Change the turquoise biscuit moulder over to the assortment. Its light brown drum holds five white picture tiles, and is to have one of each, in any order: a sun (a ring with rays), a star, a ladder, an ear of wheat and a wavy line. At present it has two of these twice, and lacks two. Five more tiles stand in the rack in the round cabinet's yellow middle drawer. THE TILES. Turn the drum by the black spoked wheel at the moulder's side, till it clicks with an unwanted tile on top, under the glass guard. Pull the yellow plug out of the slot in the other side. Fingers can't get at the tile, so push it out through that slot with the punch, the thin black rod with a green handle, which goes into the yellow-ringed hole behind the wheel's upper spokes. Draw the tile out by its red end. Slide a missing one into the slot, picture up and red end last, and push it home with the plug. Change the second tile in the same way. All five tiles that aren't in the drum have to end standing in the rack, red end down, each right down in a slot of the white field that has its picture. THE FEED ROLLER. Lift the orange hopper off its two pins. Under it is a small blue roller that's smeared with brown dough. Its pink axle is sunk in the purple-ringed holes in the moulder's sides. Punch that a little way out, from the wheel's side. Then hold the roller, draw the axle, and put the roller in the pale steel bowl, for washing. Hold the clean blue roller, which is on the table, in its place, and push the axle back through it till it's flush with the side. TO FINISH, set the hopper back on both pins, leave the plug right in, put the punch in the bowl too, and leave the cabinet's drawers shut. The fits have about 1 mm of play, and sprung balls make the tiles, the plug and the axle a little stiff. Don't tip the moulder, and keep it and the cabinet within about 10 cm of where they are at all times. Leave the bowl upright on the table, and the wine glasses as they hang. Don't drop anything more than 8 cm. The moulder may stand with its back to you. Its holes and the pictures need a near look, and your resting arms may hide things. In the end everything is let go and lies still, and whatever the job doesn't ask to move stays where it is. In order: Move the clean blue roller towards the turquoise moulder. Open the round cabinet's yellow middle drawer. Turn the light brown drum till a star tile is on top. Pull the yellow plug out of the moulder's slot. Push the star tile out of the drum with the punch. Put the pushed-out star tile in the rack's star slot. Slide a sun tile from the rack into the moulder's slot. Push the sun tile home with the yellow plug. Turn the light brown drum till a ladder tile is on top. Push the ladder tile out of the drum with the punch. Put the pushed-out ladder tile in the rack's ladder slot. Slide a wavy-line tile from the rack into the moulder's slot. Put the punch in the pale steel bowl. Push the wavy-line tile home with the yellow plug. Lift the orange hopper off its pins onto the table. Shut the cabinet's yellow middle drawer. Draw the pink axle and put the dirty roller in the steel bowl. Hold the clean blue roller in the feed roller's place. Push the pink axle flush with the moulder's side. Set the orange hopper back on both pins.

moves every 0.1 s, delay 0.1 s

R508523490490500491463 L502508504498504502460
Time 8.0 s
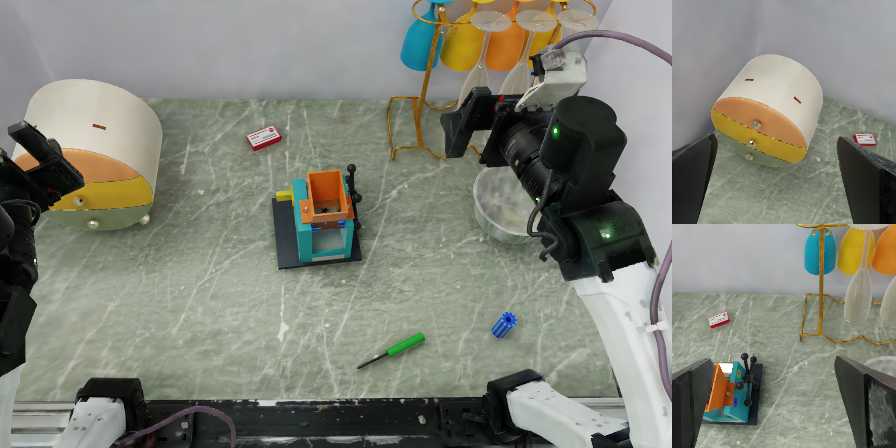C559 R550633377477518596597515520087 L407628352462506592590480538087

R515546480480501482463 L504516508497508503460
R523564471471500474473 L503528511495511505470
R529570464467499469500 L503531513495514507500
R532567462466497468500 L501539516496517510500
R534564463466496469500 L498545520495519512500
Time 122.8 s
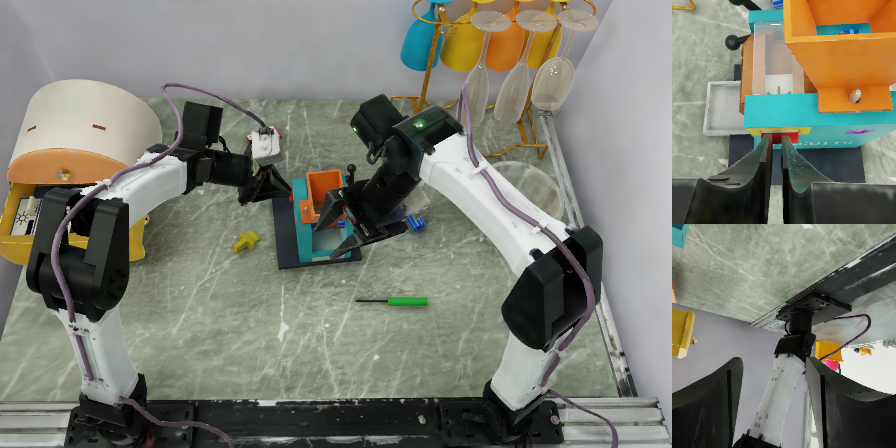C559 R502685354456589487550512414045 L485706393592538511511503401005

L495512496496498504500
L494511496496498504500
L494512496496498504500
L494511496496498504500
L493505496496498504500
L491499495495499504500
L486499495496499504500
L481499494496499504500
L483498497
L488495499501500500500
L495495500
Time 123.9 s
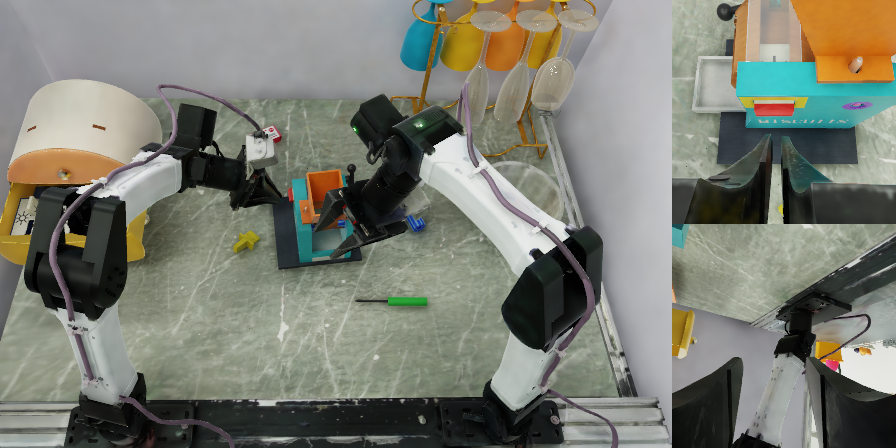C559 R502685354456589487550512414045 L480709392589543511513499401005

L500497499
L504497499
L509494501502500498500
L512491503503500498500
L514488503503500498500
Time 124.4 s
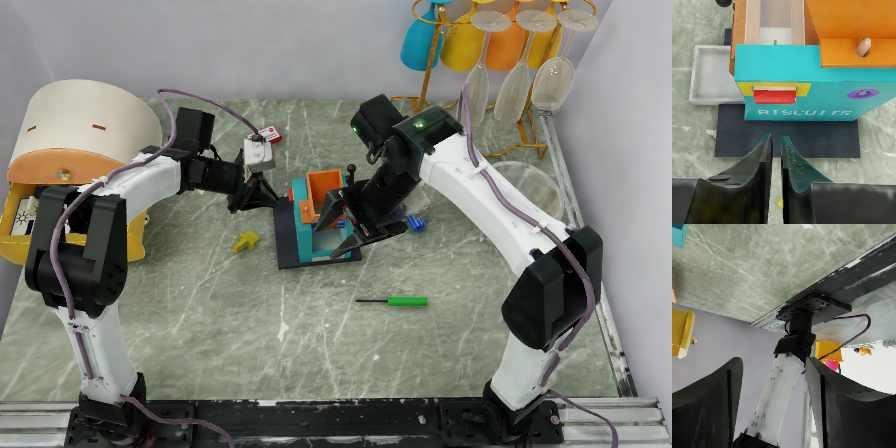C559 R502685354456589487550512414045 L479712392589544511513498401005

L514487501502501497500
L511488500501501497500
L508488500
L506487500
L505487500
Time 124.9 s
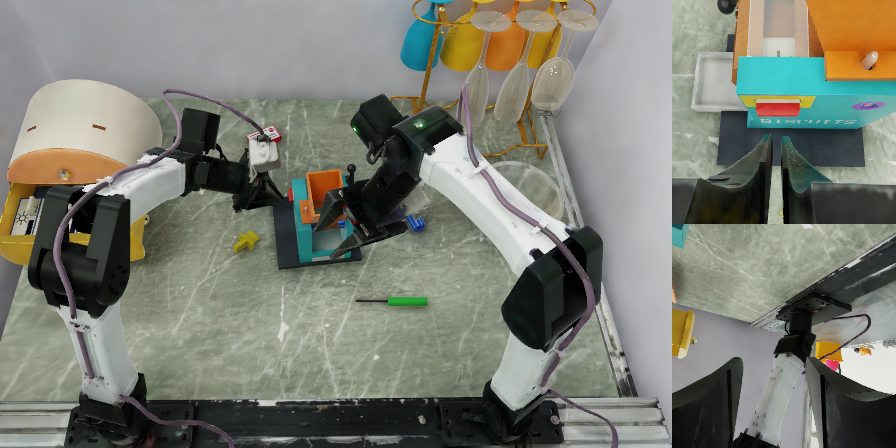C559 R502685354456589487550512414045 L481712392589544512514499401005

L505487499
L505487499
L505488499502501498500
L504488499502501498500
L503488500503501498500
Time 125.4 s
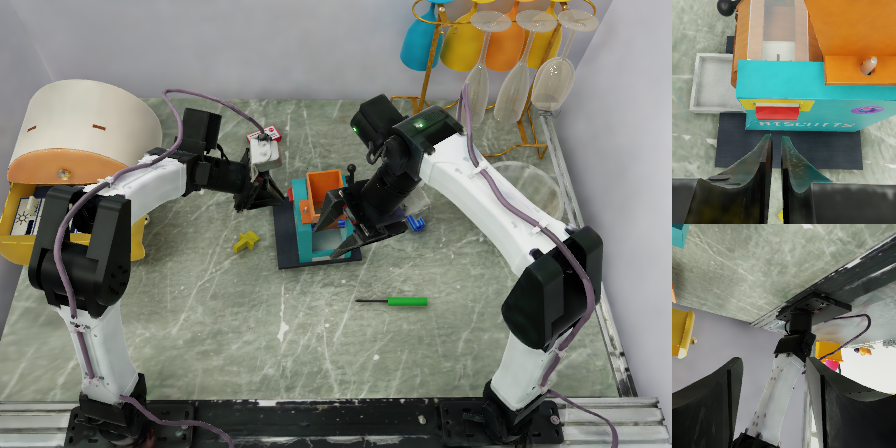C559 R502685354456589487550512414045 L482712392589544512514498401005

L501489500503501499500
L501490501503501499500
L501491500
L501494500
L501497500
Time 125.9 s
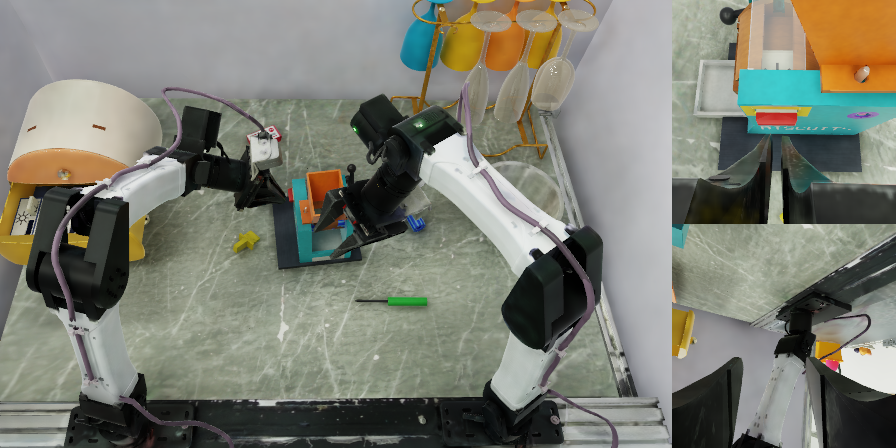C559 R502685354456589487550512414045 L482709392589543512514500401005

hold
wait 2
L502499501
L504498502
L506498502
L506498502500500499500
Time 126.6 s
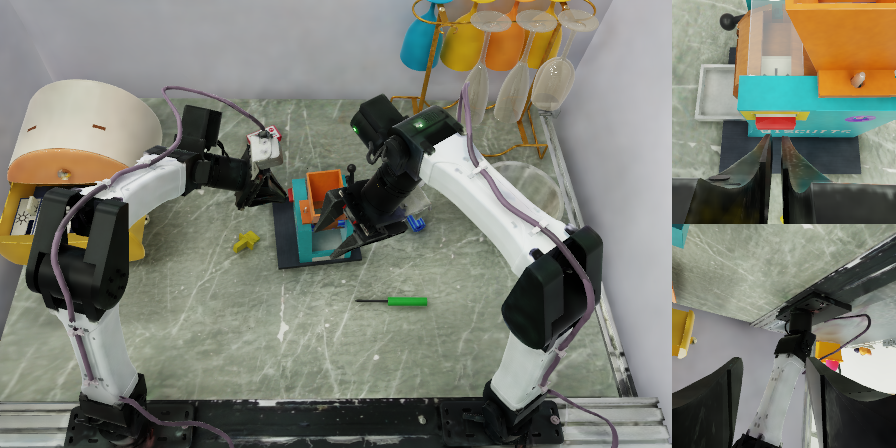C559 R502685354456589487550512414045 L483708392590542512513501401005

L506500502
L507501502
L509501502500500499500
L510501502
L508502502
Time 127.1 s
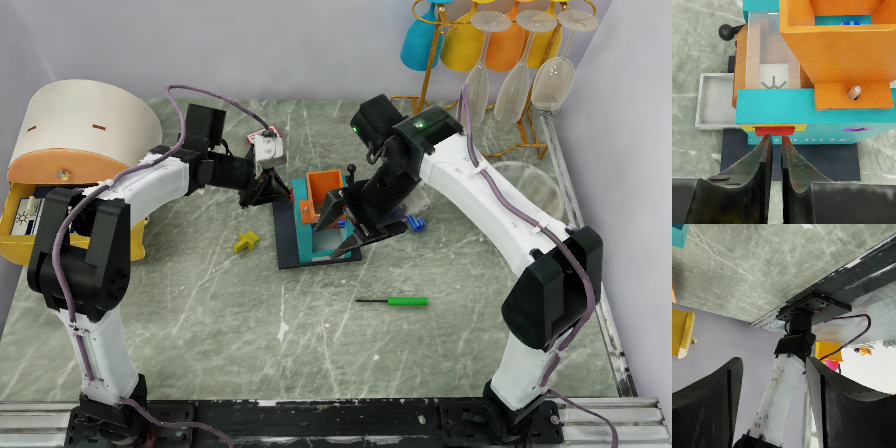C559 R502685354456589487550512414045 L485707392590541511512501401005

L505503503
L503503503
L502504503
L502504503
L502504503
L502504503
L502503503
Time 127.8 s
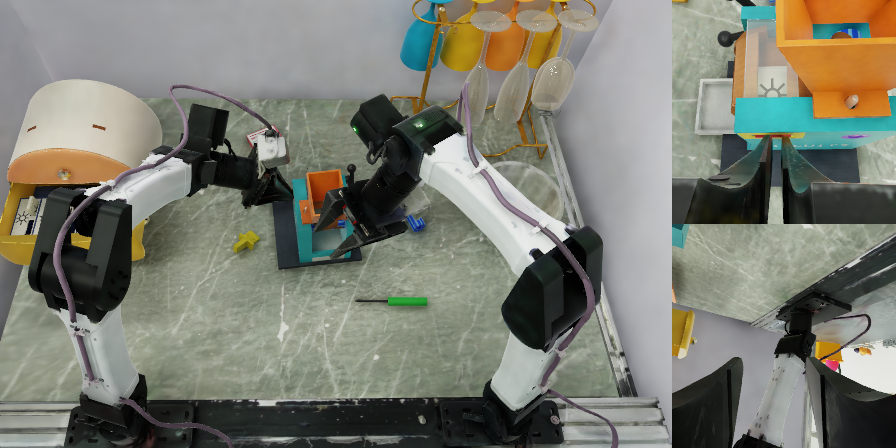C559 R502685354456589487550512414045 L486707392591541511512501401005

L502503503
L502503503
L502503503
L490503500
L479502497500500501500
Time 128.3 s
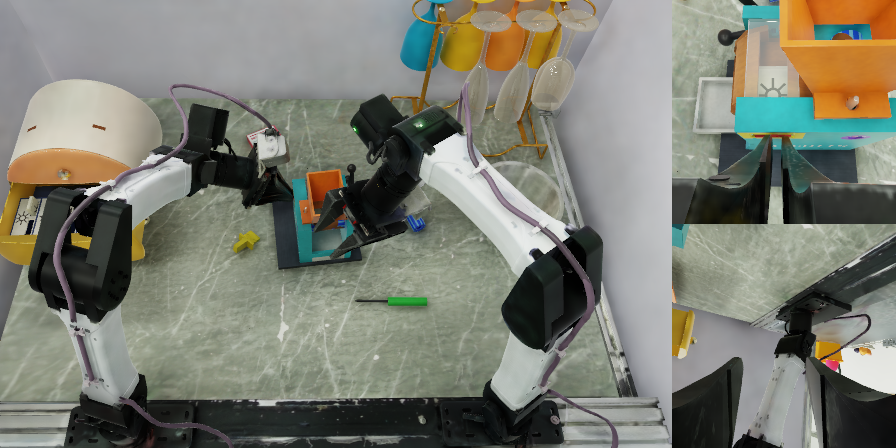C559 R502685354456589487550512414045 L486707392590541512513500401005

L470508497498493506500
L461514496494487510500
L452524490490475516500
L445533484486466522500
L442537478485460523500
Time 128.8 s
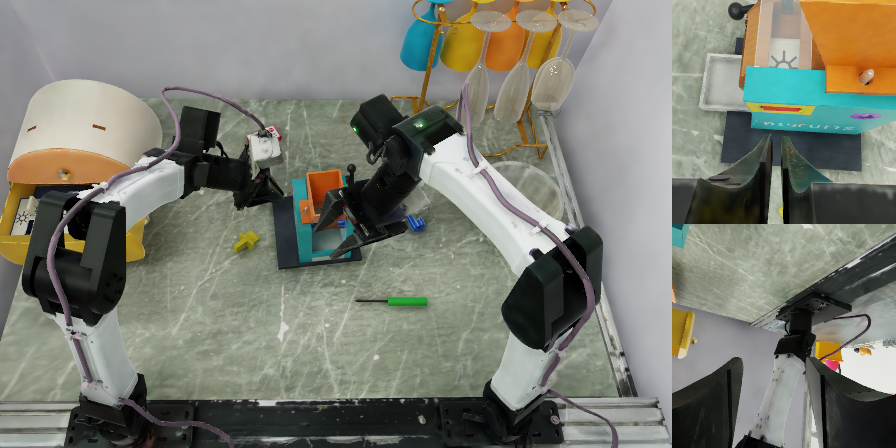C559 R502685354456589487550512414045 L480710391586548519522498402005

L442536482488457523500
L446534483491460520500
L452533483493464517500
L463527484495473513532
L471522484496479510532
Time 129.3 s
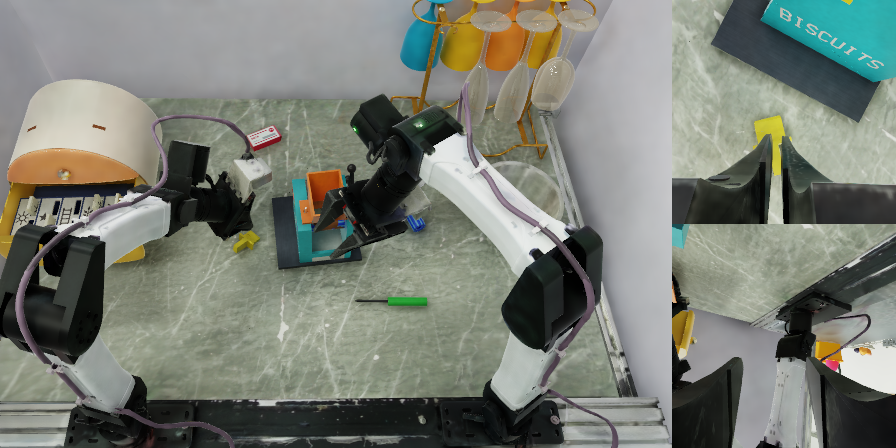C559 R502685354456589487550512414045 L465721384561568541560496420009

L478514489498486507524
L483508492499491505500
L486505495499494504500
L487505494499495504500
L487505493499496503500
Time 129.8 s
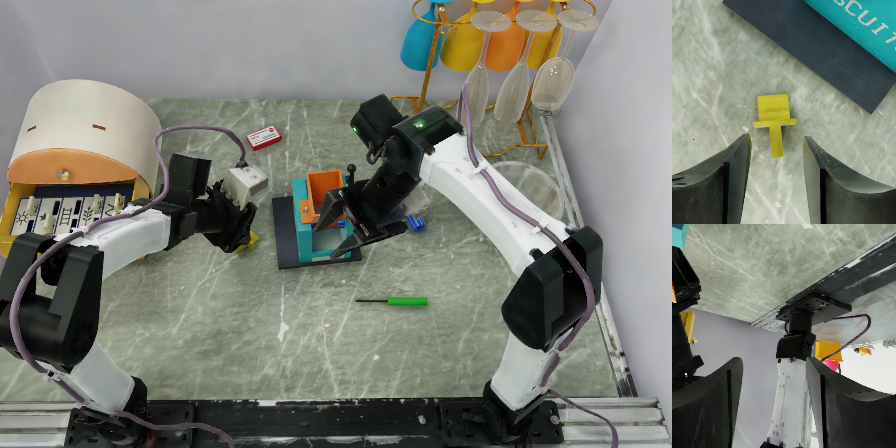C559 R502685354456589487550512414045 L462724382552571547569497427037

L487505493499497503500
L489505494499497503500
L491504496499498502500
L494504498
L496503498
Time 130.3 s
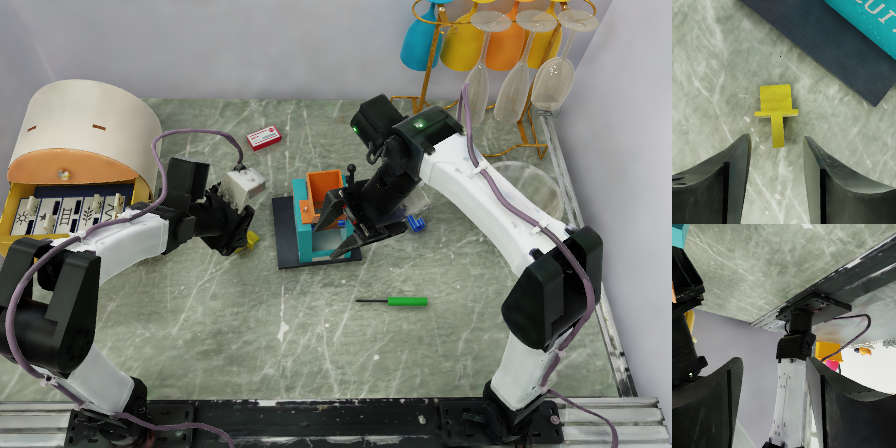C559 R502685354456589487550512414045 L460725381550572548570498429037

L497502499
L498501499
L499501499
L500501498
L500501498
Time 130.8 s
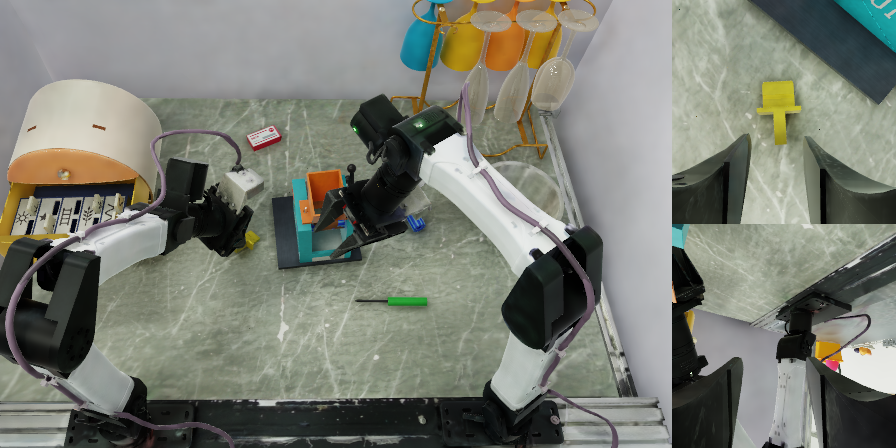C559 R502685354456589487550512414045 L459725381549573548571498429037

hold
hold
hold
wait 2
L502505505503497500500
L504511511506494499500
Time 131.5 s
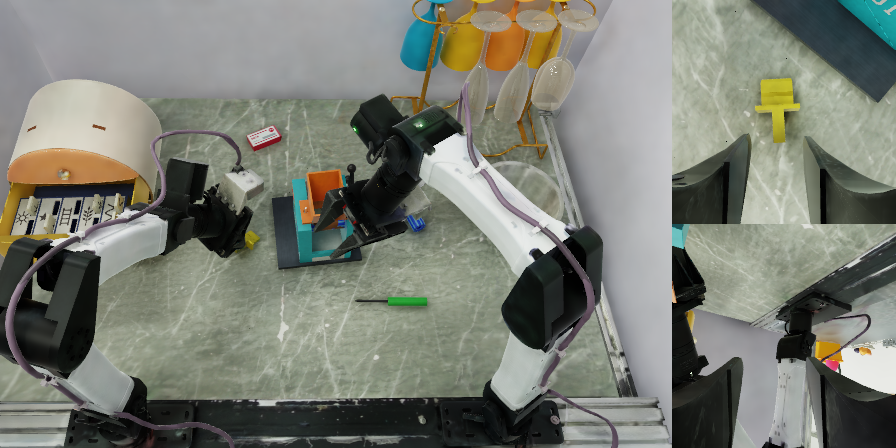C559 R502685354456589487550512414045 L459725380549573547571498429037

L505518510506494499500
L504520510505494499500
L506522508502496499500
L506523504
L506516504
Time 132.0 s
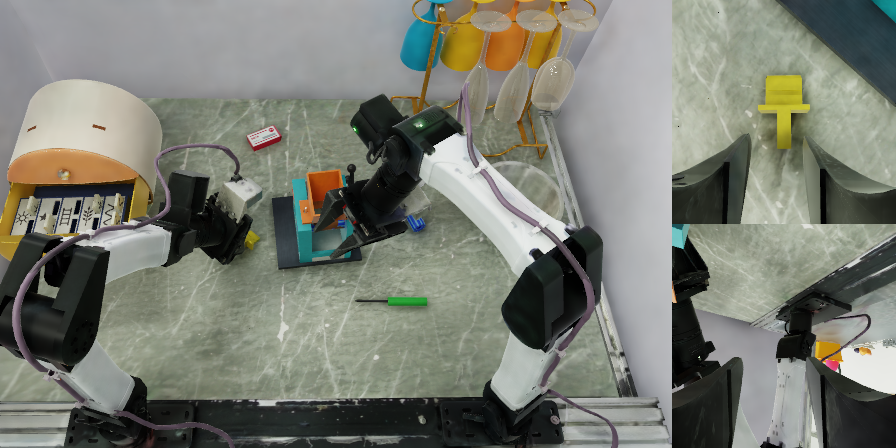C559 R502685354456589487550512414045 L458732381546572551574500433037

L506510504
L506504506
L506502506
L506504504
L506504503
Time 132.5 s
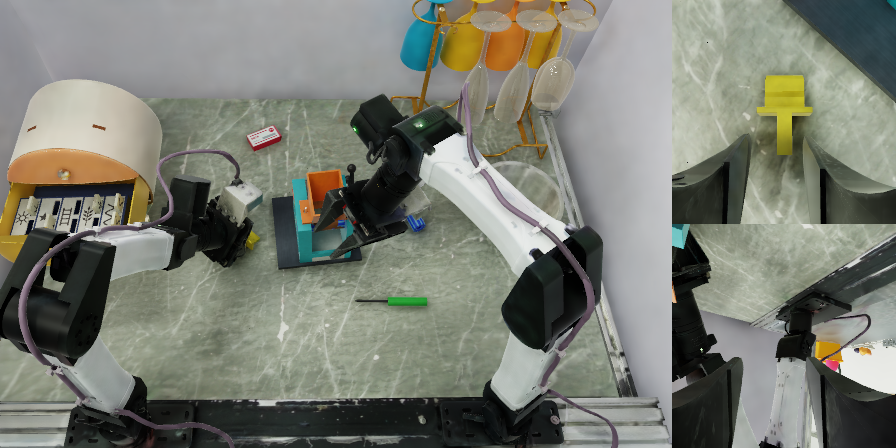C559 R502685354456589487550512414045 L458734381546571552575501433037

L505504503
L503502502
L501500503
L500498502
L500498502
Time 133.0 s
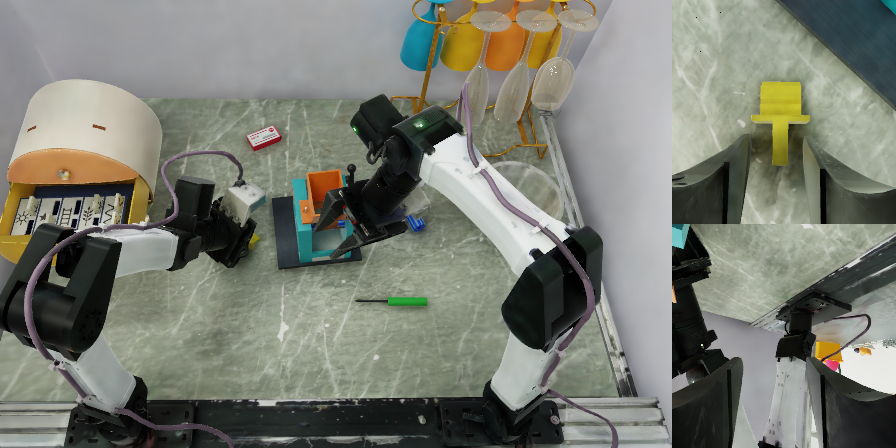C559 R502685354456589487550512414045 L460735382546571553575500434037

L500499501
hold
L500499501499500501463
L501499501499501501463
L501499501499501501475
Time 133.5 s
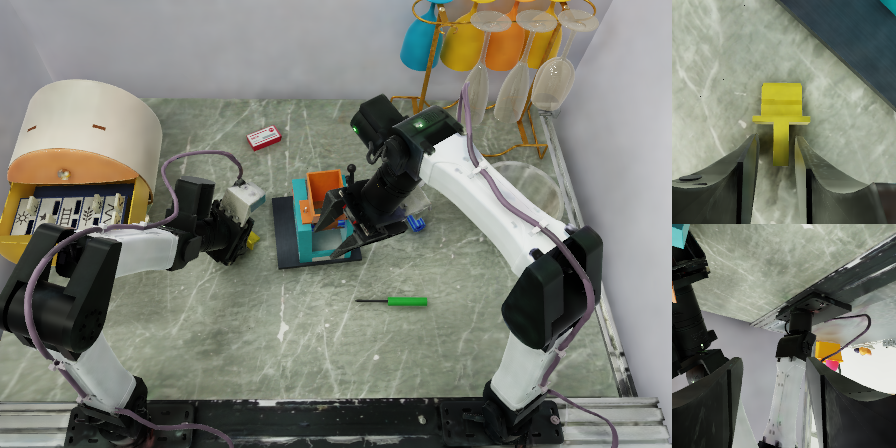C559 R502685354456589487550512414045 L460735382546571553575500434017

L500499501499501500491
L500499500500500500491
L500499500500500500491
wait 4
L500491496498501501491
L499482492496502501491
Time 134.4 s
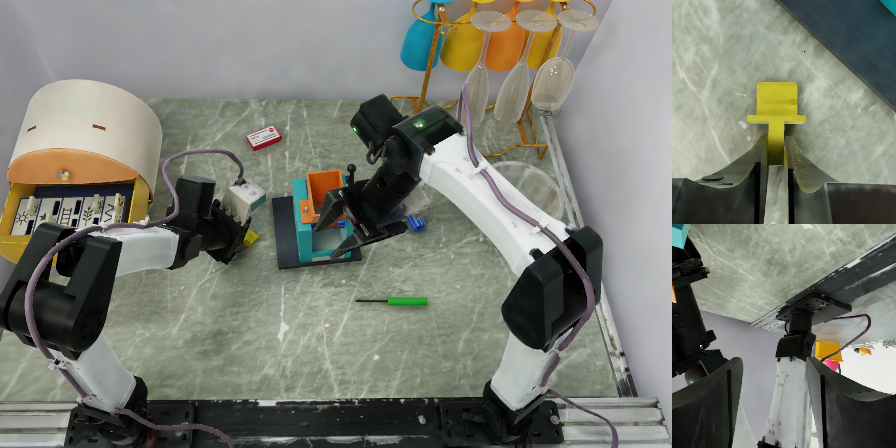C559 R502685354456589487550512414045 L460735382546572552575500434010

L502473493497507501491
L506464496499513499491
L513463499501522497491
L517468500501529495491
L520468500502537491491
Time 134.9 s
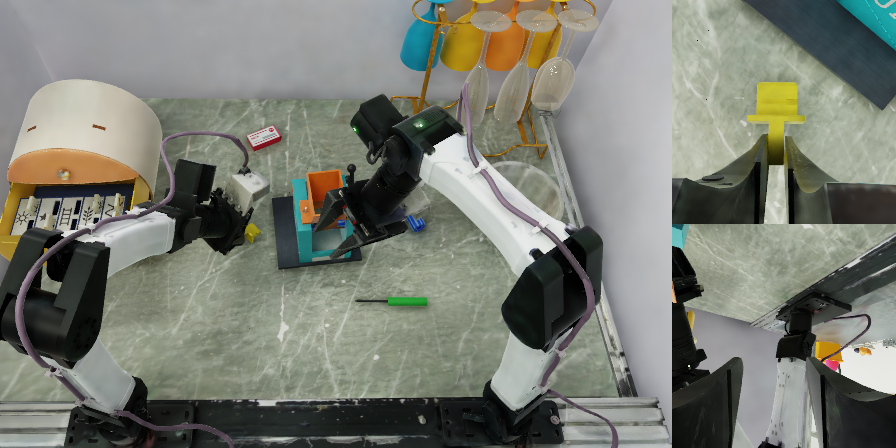C559 R502685354456589487550512414045 L462727382550574545568499426010

L522468500502543487491
L521468505504543484491
L522467506506541481491
L520471506507533481491
L517474507506526482491
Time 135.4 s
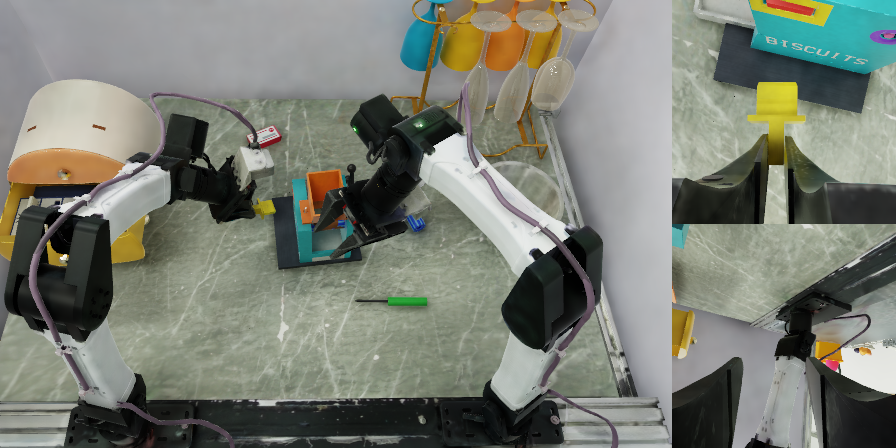C559 R502685354456589487550512414045 L468714389573564523531499405010

L519483503504517487491
L522489501502511490491
L517494496500507493491
L513495496499505494491
L510494497500504495491
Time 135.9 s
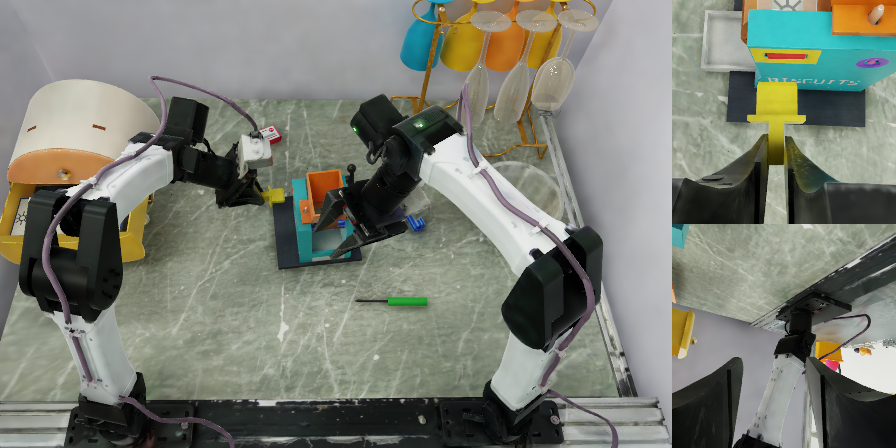C559 R502685354456589487550512414045 L473710392581556514516501401010

L508494497500503495491
L507495496499503495491
L507495496499503495491
L506495497500503496491
L504497498500502497491
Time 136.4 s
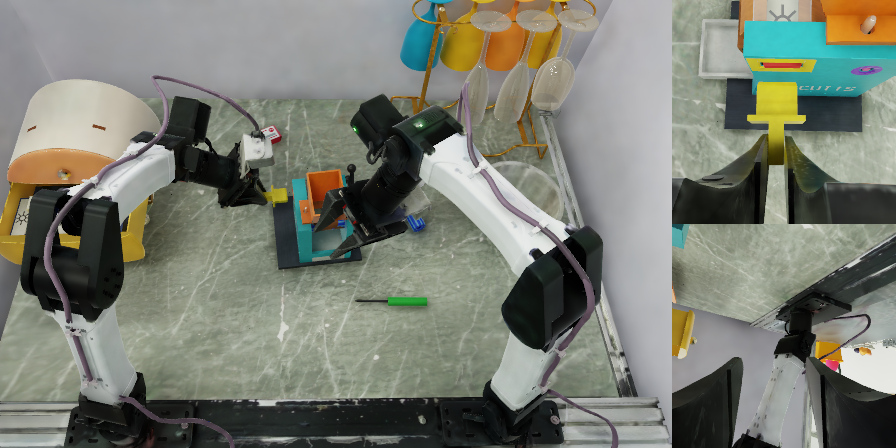C559 R502685354456589487550512414045 L474709392583554512514500401010

L503498499
hold
hold
hold
hold
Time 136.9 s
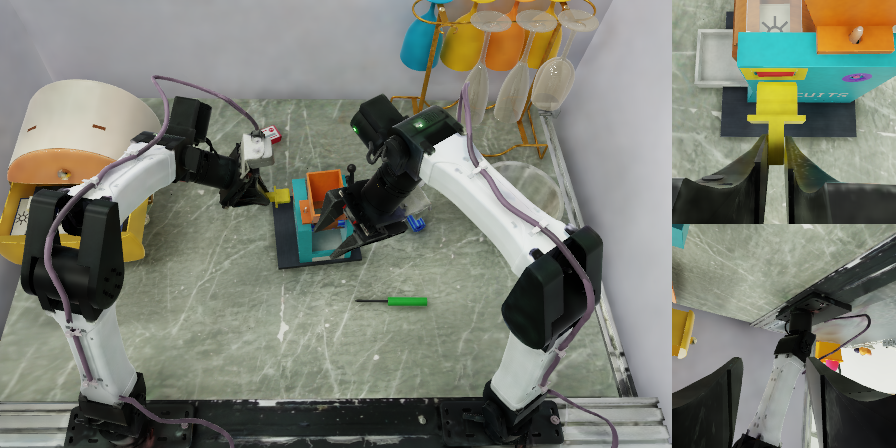C559 R502685354456589487550512414045 L475708391585552511513500401010

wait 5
L502501501
L506502501
L505502501
L504501501
hold
L499501501
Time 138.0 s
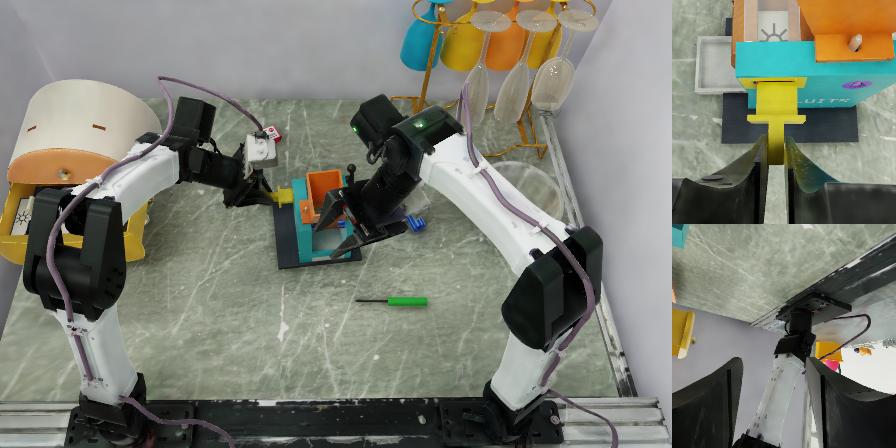C559 R502685354456589487550512414045 L477709391585552510511501401010

L499501501
L499501502
L499501502
hold
L499501501
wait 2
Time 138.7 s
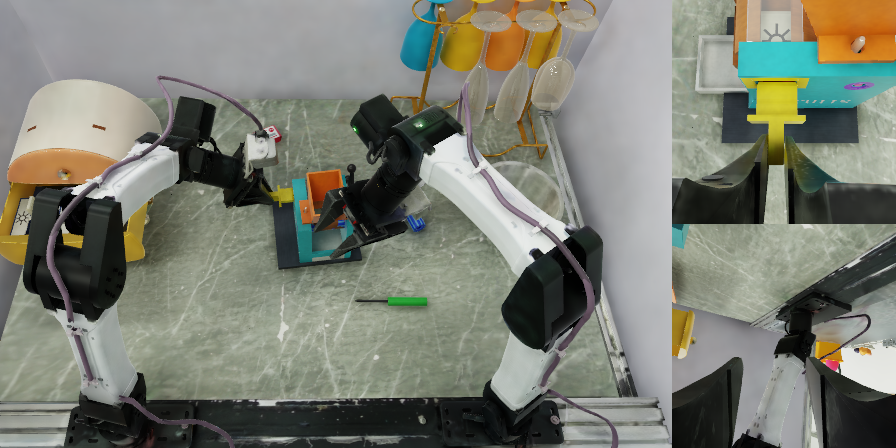C559 R502685354456589487550512414045 L477709391585552511513500401010

hold
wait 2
L501500499
L502500500
L504499500
L505498500500501499491
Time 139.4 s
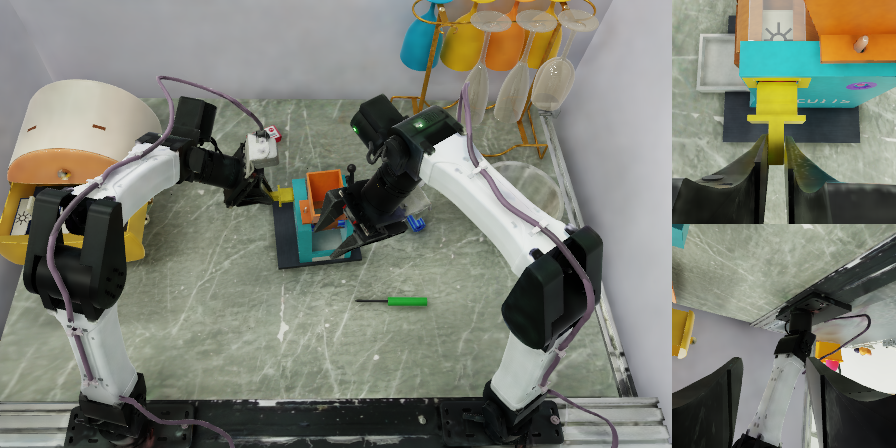C559 R502685354456589487550512414045 L477709392584553511513501401010

L507498500
L508497500501502498491
L510497501
L512497502
L512498502
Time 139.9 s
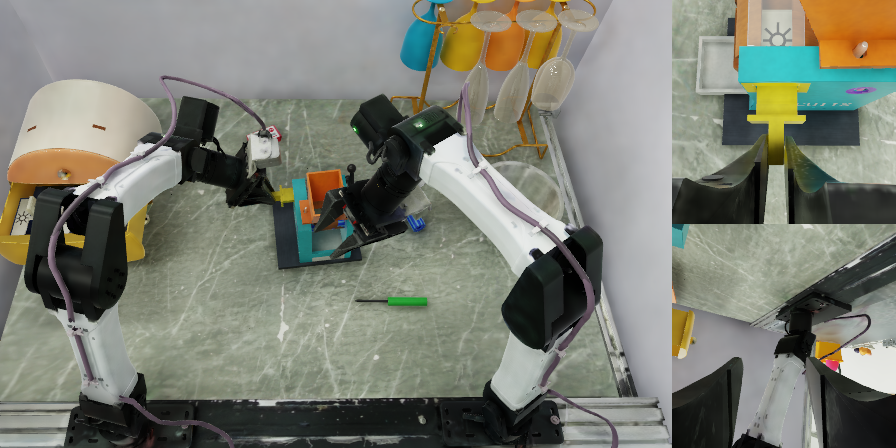C559 R502685354456589487550512414045 L478709392584553511513500401010

L513497502
L513497502
L512497502
L513497502
L513497501
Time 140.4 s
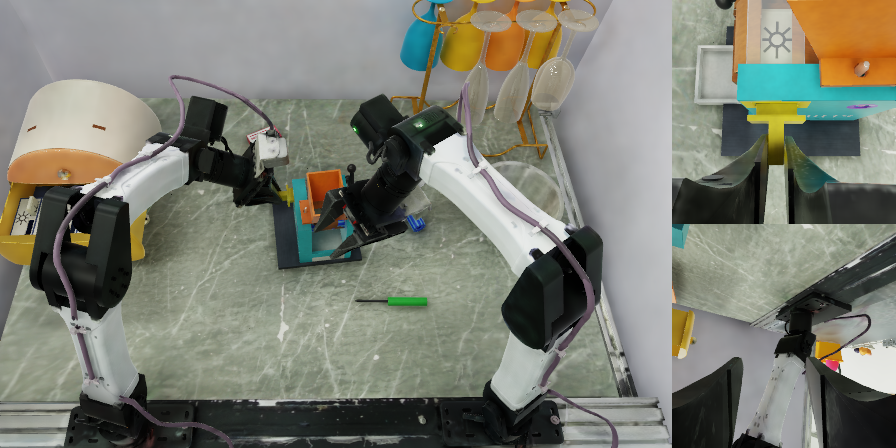C559 R502685354456589487550512414045 L481709392584553511513500401010

L512497501
L510497501
L507497500
L506497500
L506497500
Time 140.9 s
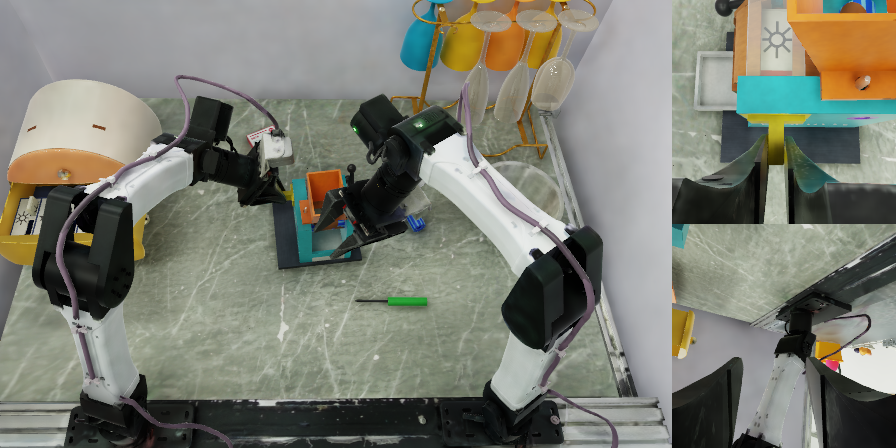C559 R502685354456589487550512414045 L483709392584553511513500401010

L506497500
L506497500
L506497501
L506497501
R517507511504504494460 L506497501
R536514522508507488460 L506497501
R555520535511511483468 L506497501
R567523541513514480500 L506497501
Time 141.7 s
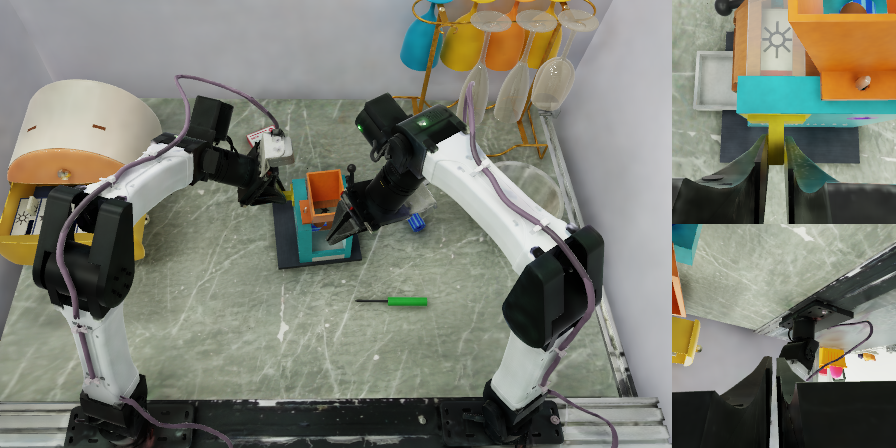C559 R506687357460591490547510412001 L483709392584553511513500401010

R559522544514514480500 L506497501
R548521546515513481500 L506497501
R524520544513510484500 L506497501
R507522543511510485500 L506497501
R496524538507508488500 L506497501
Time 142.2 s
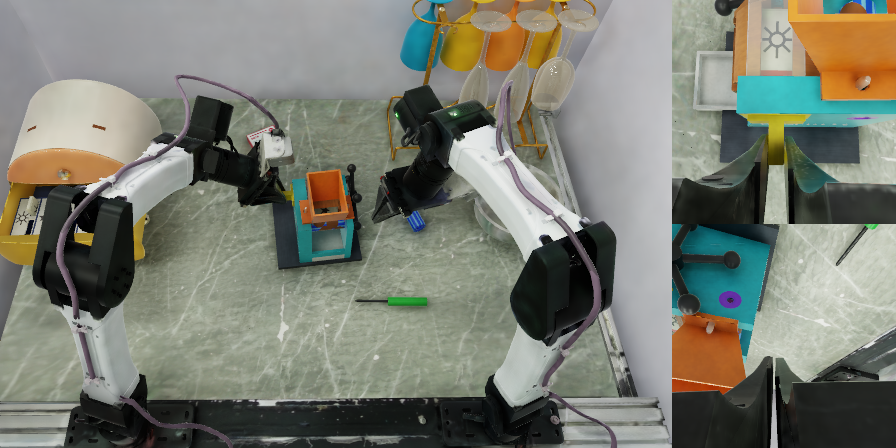C559 R524695372480598506534513407000 L483709392584553511513500401010

R490519535507507490500 L506497501
R489507524507504494500 L506497501
R492497515507503497500 L506497501
R496493510506502498500 L506497501
R498494507505502499500 L506497501
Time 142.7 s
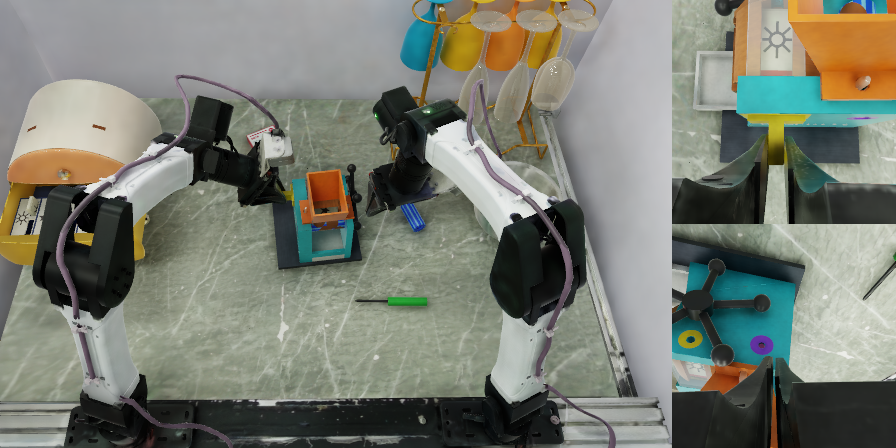C559 R523703380490599509531512406000 L483709392584553511513500401010

R497494506504502499500 L506497501
R497494506504501499500 L506497501
R497494505504501499500 L506497501
R498495503 L506497501
R499498501 L506497501
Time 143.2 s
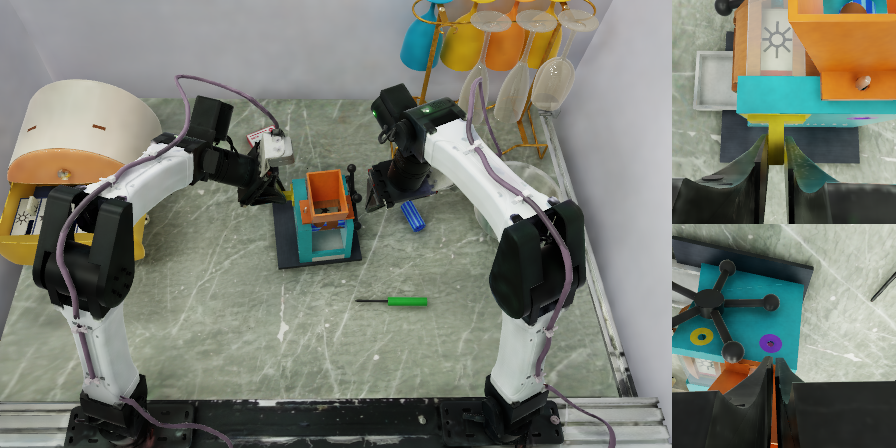C559 R522702382491599512529514406000 L483709392584553511513500401010

L506497501
L506497501
L506497501
L506497501
R494508504 L506497501
R488517508502500500500 L506497501
R488517510 L506497501
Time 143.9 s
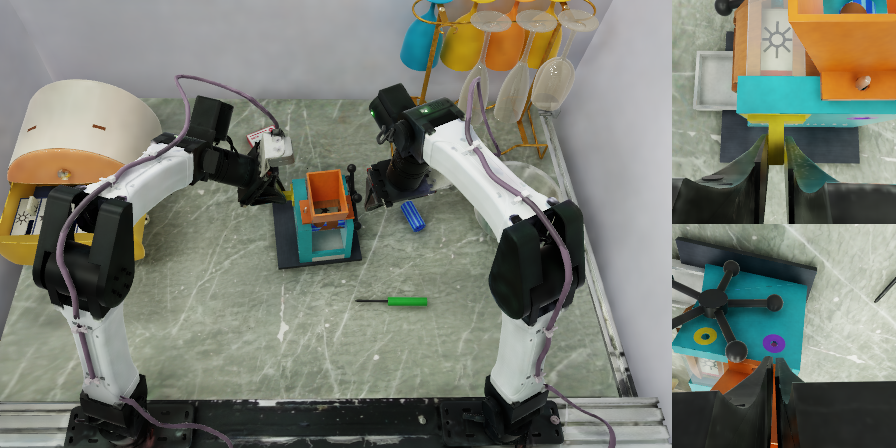C559 R522702383491599514529516406000 L483709392584553511513500401010

R490518510499500498500 L506497501
R496515513496500497500 L506497501
R499508517496501497500 L506497501
R499502521497500498500 L506497501
R501500523 L506497501
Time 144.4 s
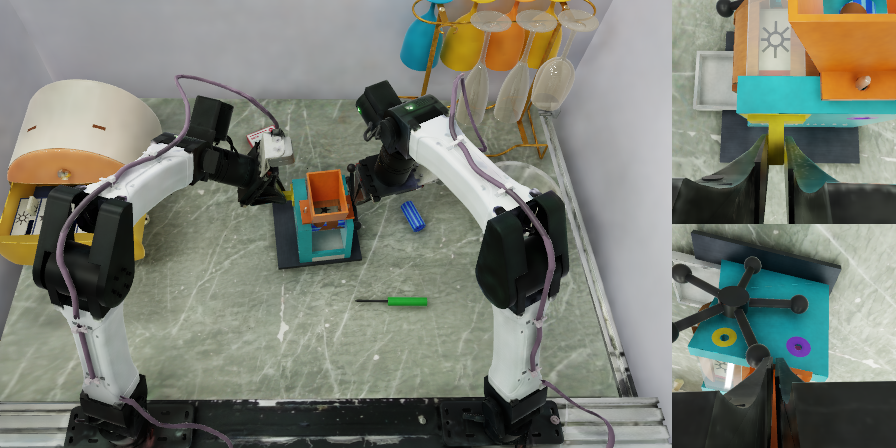C559 R517704387492599515530517406000 L483709392584553511513500401010

R500503528 L506497501
R501507531 L506497501
R503514533499501499500 L506497501
R505519530498501498500 L506497501
R509520518496500497500 L506497501
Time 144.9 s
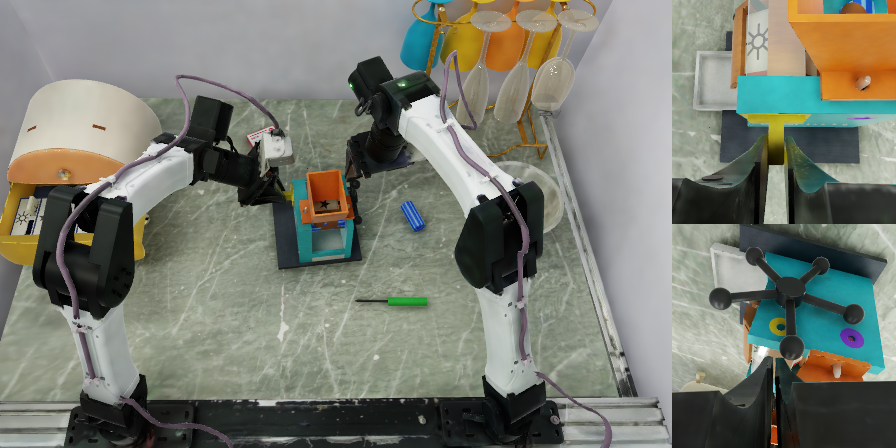C559 R514701398490598518529520406000 L483709392584553511513500401010

R509515507496499497500 L506497501
R509510499496498497500 L506497501
R509507497496499497500 L506497501
R509507498496499498500 L506497501
R509507498497499498500 L506497501
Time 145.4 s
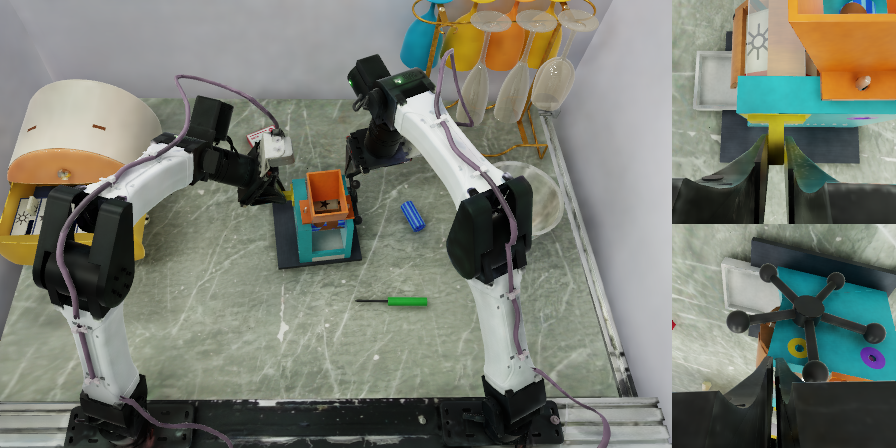C559 R514704402491598518528519406000 L483709392584553511513500401010

R508508499497499498500 L506497501502502499491
R506508499497499498500 L506497501
R503508498497499498500 L506497501502502499491
R500505498 L506497501502502499491
L506497501502502498491
